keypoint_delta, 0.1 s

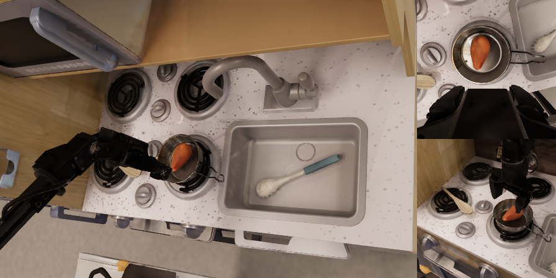R -429 577 171, 0 100 1, 91 0 -42, 55. Camera 767, -46 84 30, 88 48 0

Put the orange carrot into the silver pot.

done
